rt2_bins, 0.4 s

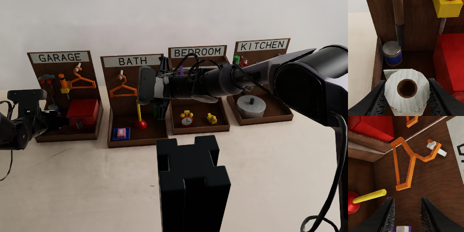R 477 27 156, 64 60 -47, 66 -12 75, 27. L 477 321 70, 87 1 -50, 1 -100 0, 42. Camera -132 -8 579, 76 -5 -65, -7 -100 0

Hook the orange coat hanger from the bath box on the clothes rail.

0 130 131 128 145 136 127 185 128 128 128 128 128 128 178
